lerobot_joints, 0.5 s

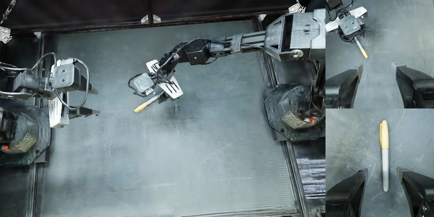R joints -20 23 11 28 42 -68, 98 5 45, -21 36 -91, 86 50 0, 46. L joints 0 -38 40 2 43 -3, 6 162 266, 1 -70 -71, -100 -2 0, 47. Camera -235 3 863, 33 -2 -94, -9 -100 -1
{"right_j1.pos": -20.0, "right_j2.pos": 23.0, "right_j3.pos": 10.6, "right_j4.pos": 28.3, "right_j5.pos": 42.1, "right_j6.pos": -68.0, "right_grip.pos": 74, "left_j1.pos": -0.2, "left_j2.pos": -37.6, "left_j3.pos": 39.6, "left_j4.pos": 1.8, "left_j5.pos": 42.8, "left_j6.pos": -2.6, "left_grip.pos": 75}

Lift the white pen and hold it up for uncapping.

{"right_j1.pos": -20.4, "right_j2.pos": 24.7, "right_j3.pos": 9.5, "right_j4.pos": 29.6, "right_j5.pos": 40.6, "right_j6.pos": -69.3, "right_grip.pos": 73, "left_j1.pos": -0.5, "left_j2.pos": -37.7, "left_j3.pos": 38.9, "left_j4.pos": 1.6, "left_j5.pos": 42.7, "left_j6.pos": -2.6, "left_grip.pos": 73}
